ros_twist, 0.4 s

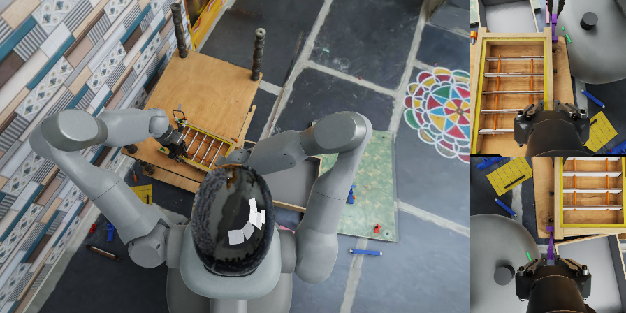R 275 32 385, 3 12 -99, 95 -32 -1, 13. L 367 235 379, -9 -24 -97, -94 33 1, 20. Camera -41 0 1533, 36 2 -93, 9 -100 2

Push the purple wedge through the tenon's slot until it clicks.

right_twist: {linear: {x: 0.001, y: 0.001, z: 0.000}, angular: {x: 0.00, y: 0.00, z: 0.00}}
right_gripper: {position: 0.000}
left_twist: {linear: {x: -0.001, y: 0.001, z: 0.000}, angular: {x: 0.00, y: 0.00, z: 0.00}}
left_gripper: {position: 0.000}
